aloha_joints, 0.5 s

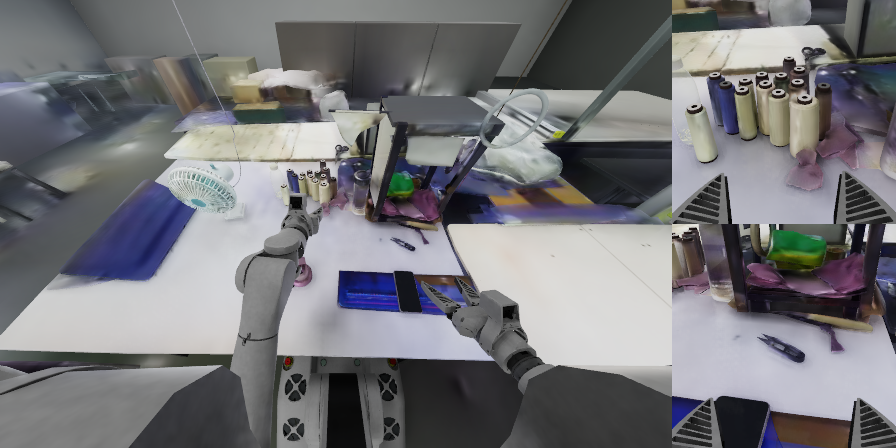R joints -125 -3 21 -143 14 -9 17, 296 -301 118, 86 10 -50, 12 -99 0, 99. L joints 71 -6 18 -142 11 61 8, 549 123 189, 88 -2 -47, -3 -100 -1, 80. Base. Head 0 48. Camera 50 25 674, 66 0 -75, 0 -100 0
[1.239, -0.113, 0.311, -2.481, 0.187, 1.059, 0.137, 0.67, -2.189, -0.047, 0.364, -2.500, 0.237, -0.152, 0.291, 0.83, 0.000, 0.000, 0.000, 0.000, 0.844]

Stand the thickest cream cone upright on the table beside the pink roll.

[0.987, -0.240, 0.248, -2.079, 0.173, 0.930, 0.273, 0.67, -2.189, -0.047, 0.364, -2.500, 0.237, -0.152, 0.291, 0.84, 0.000, 0.000, 0.000, 0.000, 0.842]
